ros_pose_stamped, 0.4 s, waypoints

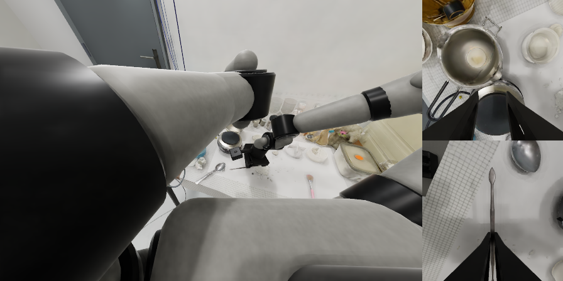R 365 -104 74, -2 15 -99, 99 16 1, 5. L 598 -81 138, 20 -19 -96, -67 -74 0, 37. Base. Camera 61 59 548, 69 0 -72, 1 -100 0
right_pose: {position: {x: 0.3650, y: -0.1041, z: 0.0745}, orientation: {x: -0.645, y: -0.760, z: -0.053, w: 0.057}}
right_gripper: {position: 0.0053}
left_pose: {position: {x: 0.5976, y: -0.0809, z: 0.1376}, orientation: {x: 0.925, y: -0.354, z: 0.130, w: 0.052}}
left_gripper: {position: 0.0367}
base: {forward: 0.0000, left: 0.0000, turn_left: 0.000}

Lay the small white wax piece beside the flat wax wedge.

right_pose: {position: {x: 0.3649, y: -0.1039, z: 0.0743}, orientation: {x: -0.645, y: -0.760, z: -0.053, w: 0.057}}
right_gripper: {position: 0.0000}
left_pose: {position: {x: 0.5977, y: -0.0807, z: 0.1379}, orientation: {x: 0.925, y: -0.354, z: 0.130, w: 0.053}}
left_gripper: {position: 0.0373}
base: {forward: 0.0046, left: 0.0046, turn_left: 0.040}
